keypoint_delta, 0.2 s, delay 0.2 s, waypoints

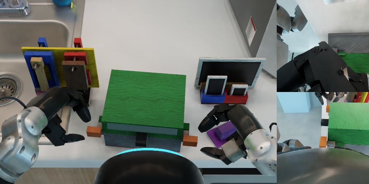R 118 676 380, -91 42 0, 1 2 100, 39, tips -43 60 122, -41 106 117, -61 44 48. L -122 670 406, 78 61 -18, 21 2 98, 36, tips 40 65 123, 41 107 117, 60 45 48. Camera 757, -1 81 59, 100 2 0

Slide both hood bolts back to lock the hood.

R500498501501502501499500492t500499500i500500500 L499498501499500497501501506t500500500i500499500
